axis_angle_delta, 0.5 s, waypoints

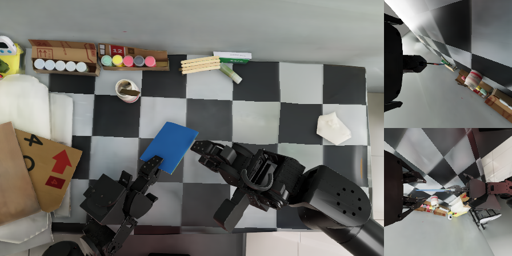R 288 -103 189, 33 69 -65, 60 38 71, 40. L 271 8 139, 74 -61 -27, 57 36 74, 2. Camera 306 -57 862, 6 -4 -100, -8 -100 4

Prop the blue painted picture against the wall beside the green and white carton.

right position: 0.3 0.7 -0.5; rotation: -0.14 -0.68 0.72 1.7; gripper: 4.0
left position: 1.1 -0.5 0.3; rotation: -0.54 0.81 0.22 2.3; gripper: 0.0
